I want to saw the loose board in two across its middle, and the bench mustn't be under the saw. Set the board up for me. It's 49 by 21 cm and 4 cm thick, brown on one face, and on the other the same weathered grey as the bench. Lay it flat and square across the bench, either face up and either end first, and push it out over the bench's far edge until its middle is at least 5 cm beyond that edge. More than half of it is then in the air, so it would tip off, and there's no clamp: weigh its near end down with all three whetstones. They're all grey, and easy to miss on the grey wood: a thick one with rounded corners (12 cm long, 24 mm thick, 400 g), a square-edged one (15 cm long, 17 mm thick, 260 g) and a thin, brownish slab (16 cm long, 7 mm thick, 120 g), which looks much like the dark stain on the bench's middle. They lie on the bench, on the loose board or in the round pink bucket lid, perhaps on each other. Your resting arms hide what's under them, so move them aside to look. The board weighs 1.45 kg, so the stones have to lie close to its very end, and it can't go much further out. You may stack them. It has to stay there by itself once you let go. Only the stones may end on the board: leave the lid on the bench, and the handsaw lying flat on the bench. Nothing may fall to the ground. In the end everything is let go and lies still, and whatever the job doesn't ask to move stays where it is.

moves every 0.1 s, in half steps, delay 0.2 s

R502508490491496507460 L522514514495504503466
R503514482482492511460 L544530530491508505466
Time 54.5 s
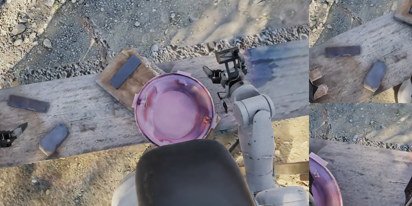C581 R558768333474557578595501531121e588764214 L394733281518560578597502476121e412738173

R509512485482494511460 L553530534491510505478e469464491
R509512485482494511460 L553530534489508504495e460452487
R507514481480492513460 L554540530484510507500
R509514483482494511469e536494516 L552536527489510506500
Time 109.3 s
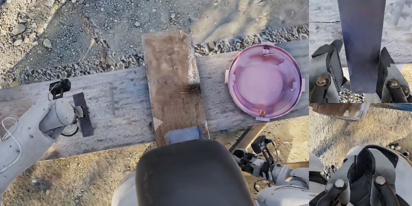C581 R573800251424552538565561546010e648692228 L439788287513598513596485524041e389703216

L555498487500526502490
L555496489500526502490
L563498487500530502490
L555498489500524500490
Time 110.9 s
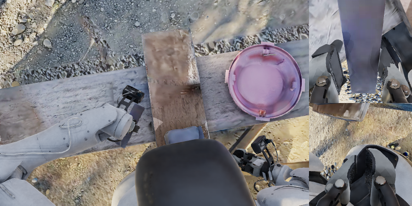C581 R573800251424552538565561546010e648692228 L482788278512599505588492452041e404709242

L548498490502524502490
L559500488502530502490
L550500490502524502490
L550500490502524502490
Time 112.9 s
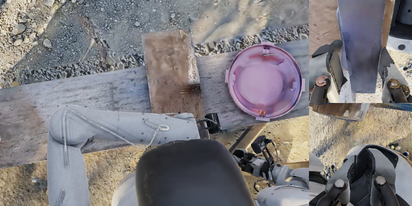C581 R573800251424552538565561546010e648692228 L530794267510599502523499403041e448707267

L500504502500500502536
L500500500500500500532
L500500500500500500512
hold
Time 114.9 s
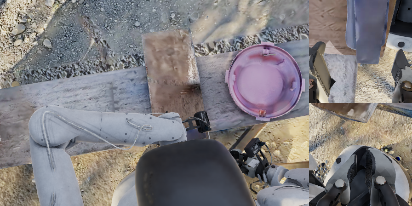C581 R567801250423552538563550559010e648696228 L518786268514599504528500404075e434701265

R464502496519486495500 L432500505501492494500
R464504498519486493500 L430498506503492494500
R466504498517486495500 L434498505503494494500
R466504498519486495500 L432498505503494494500
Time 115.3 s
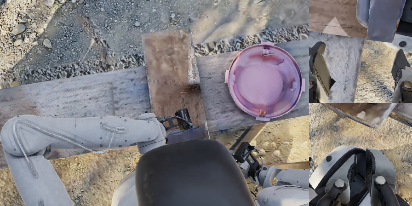C581 R561802249422551537558537572010e648700228 L504786269518598506534500406075e419699258

R464504498521486494500 L428500504503492494500
R466504498517486495500 L432500505501492494500e436500438
R464504498517486495500 L432498505501492494500e439502433
R465504500521486494500 L430498504501490494500
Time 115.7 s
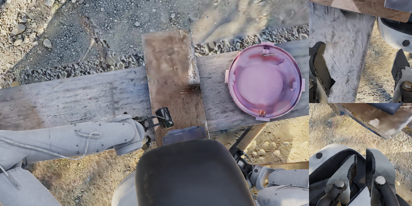C581 R554803248420549535552525582010e647705228 L491785271522597509537500407075e405697247

R466502498519486495500 L435500503503490494500
R466504498519486495500 L433500503503492494500
R464504498521486494500 L431498502501492494500
R466504498519488495500 L432498506503490494500
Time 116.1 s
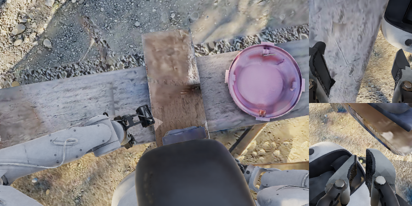C581 R548804248419548534543510590010e646710229 L478785271525596512542500409075e395695233

R466504498517486495500 L432498506503492494500
R466506498519484493500 L428500504501492494500
R468506498519486493500 L432500506503490494500
R458508497521486494500 L461500505502494498500
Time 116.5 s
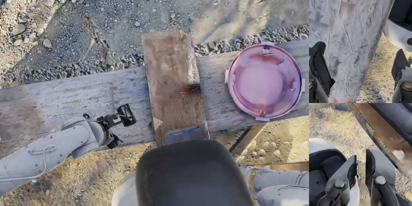C581 R541805247418547532533494594010e644715229 L464784272529595514547499412075e389693220

R446508495526482492500 L486500502
R436508495521484494500
R434510497513490496500
R444508507506496499500
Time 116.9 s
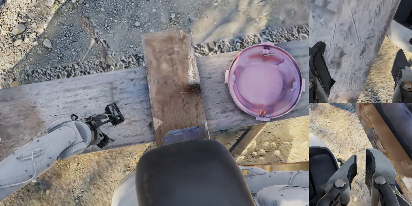C581 R532808246417548530521477595010e641722230 L459784273530594516549499413075e387692214

R458504517
R478502521
R491500519e497506495
R499500518e501502494
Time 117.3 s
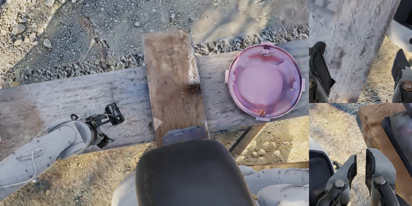C581 R523809249417547530520475595010e638729231 L459784273530594516549499413075e387692214

R500500514
R500502514
R499500520
R500500524
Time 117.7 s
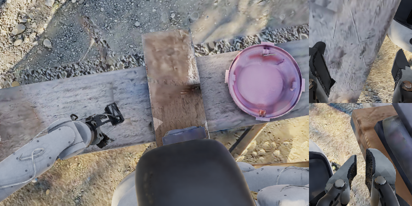C581 R523809250417547529519476595010e638730231 L459784273530594516549499413075e387692214

R499498530
R500496535
R499496538
R500496536
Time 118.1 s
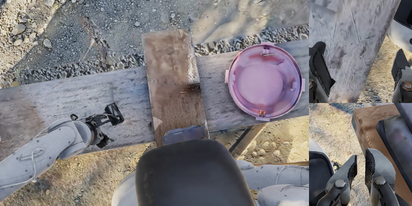C581 R523809252417548528518477596009e637730232 L459784273530594516549499413075e387692214

R500496536
R500496536
R499496540
R499496540
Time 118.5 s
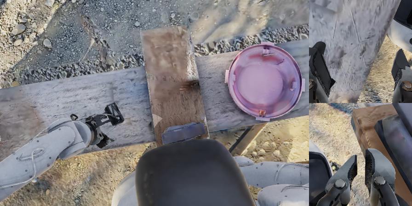C581 R522809255417548528518477596009e637730232 L459784273530594516549499413075e387692214

R499496540
R499496540
R499494540
R499494542
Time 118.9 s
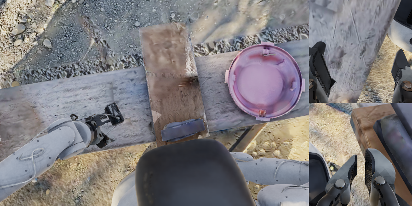C581 R522810259417548528518477596009e637730233 L459784273530594516549499413075e387692214

R499494540
R499494540
R499496540
R499496540
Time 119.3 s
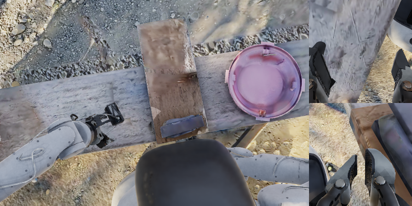C581 R522810263417548528518477596009e636731235 L459784273530594516549499413075e387692214

R499494540
R499494538
R500494536
R500494533
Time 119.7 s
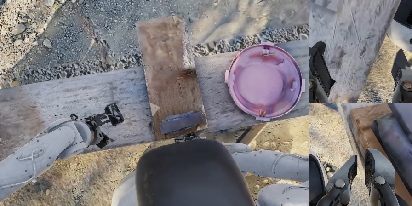C581 R521810266417548528518477595009e636731236 L459784273530594516549499413075e387692214

R501494527
R501494527
R501496529
R501496531
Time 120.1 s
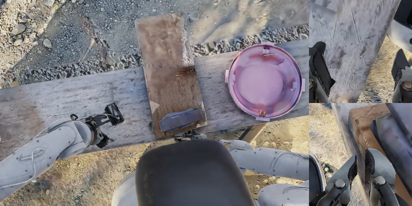C581 R521810268417548528518477595009e635731236 L459784273530594516549499413075e387692214

R501494531
R502494525
R501494520
R501494518
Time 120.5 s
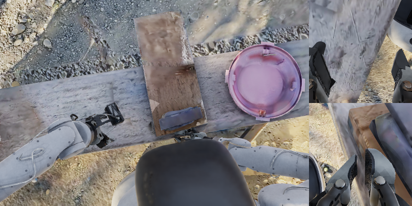C581 R521810270417548528518476595009e635732237 L459784273530594516549499413076e387692214

R501494518
R501494518
R501494518
R501494518
R501494518
R501494518
R501494518
R501494518
R501494518
R501494518
R498494524
R497494530
R494494535
R494494537
R493494539
R493494539
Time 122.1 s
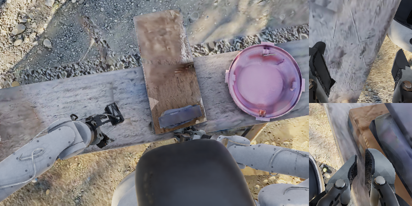C581 R520810273417548528518477595009e634732238 L459784273530594516549499413076e387692214

R494494537
R494494537
R494492537
R495492538
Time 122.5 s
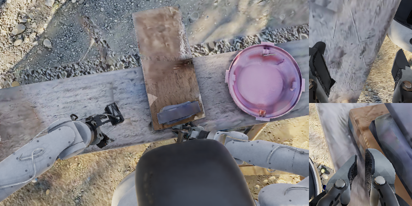C581 R518810276417548528518476595009e633734239 L459784273530594516549499413076e387692214

R495492538
R494494537
R494494537
R494494537
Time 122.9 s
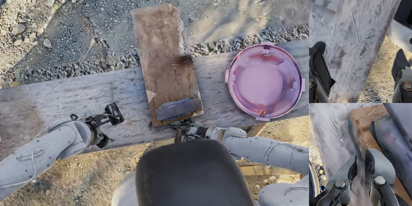C581 R517810280417548528518476595009e631735240 L459784273530594516549499413076e387692214

R494494537
R495492538
R495492538
R495494538
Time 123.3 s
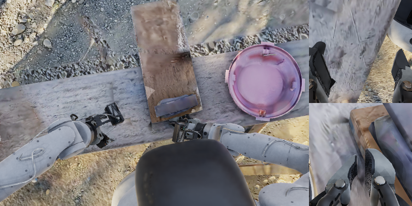C581 R515810283417548528518476595009e630736242 L459784273530594516549499413076e387692214

R494494535
R496492534
R497492532
R497492532
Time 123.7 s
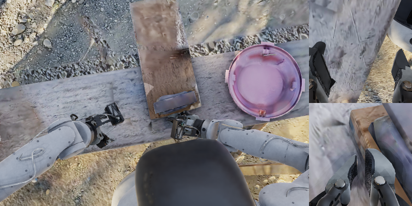C581 R514810287417548528518476595009e628737243 L459784273530594516549499413076e387692214

R497494532
R499494530
R500494524
R503492521
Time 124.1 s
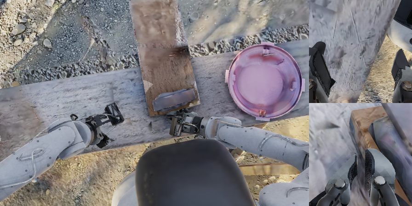C581 R513810289417548528518476595009e627737244 L459784273530594516549499413076e387692214

R503492519
R503494519
R503494519
R503494519
R503494519
R503494519
R503494519
R503494519
R503494519
R503494519
R503494519
R500494524
R497492530
R494492535
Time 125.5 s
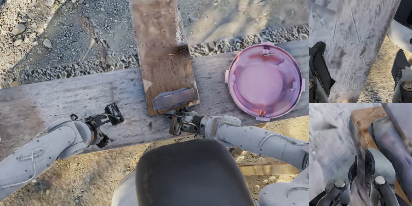C581 R513810289417548528518476595009e627738244 L459784273530594516549499413076e387692214

R492492537
R492492535
R492492535
R492492533
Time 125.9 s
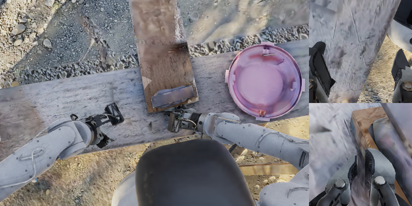C581 R511810293417548528518476595009e625739246 L459784273530594516549499413076e387692214

R492492535
R497492528
R500492522
R506490499
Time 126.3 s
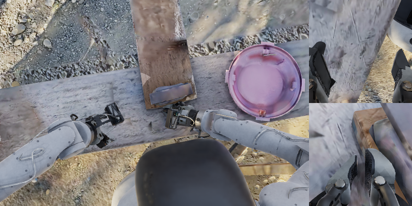C581 R509810295417548528518476595009e624739247 L459784273530594516549499413076e387692214

R511488482
R527478472502500500536
R540470466498500500536
R554458479500500500524
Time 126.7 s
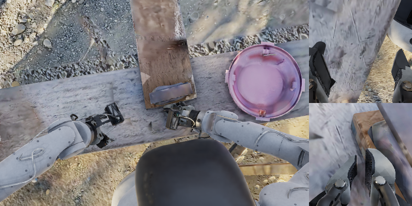C581 R511807293417547529519475595021e627737245 L459784273530594516549499413076e387692214

R559452486500500500506
R565450489
R563450489
R540470493
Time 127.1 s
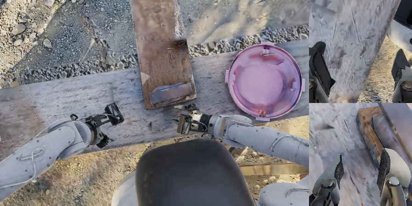C581 R522798289416546529520475595045e635728241 L459784273530594516549499413076e387692214

R516490499
hold
hold
hold
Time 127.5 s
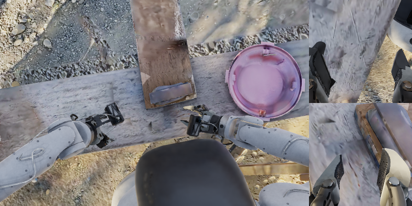C581 R527794288417547530519475595045e639722239 L459784273530594516549499413076e387692214

hold
hold
hold
hold
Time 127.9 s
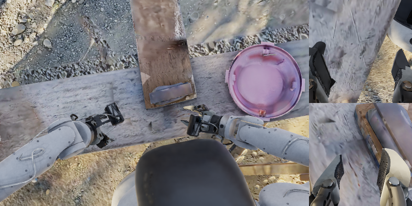C581 R527794288417547530519475595045e639722239 L459784273530594516549499413076e387692214

hold
hold
hold
hold
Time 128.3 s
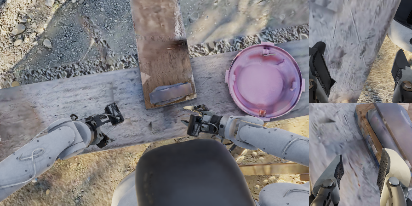C581 R527794288417547529519475595045e639722239 L459784273530594516549499413076e387692214

hold
hold
hold
hold
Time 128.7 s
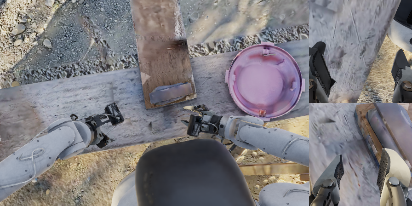C581 R527794288417547529519475595045e639722239 L459784273530594516549499413076e387692214

done
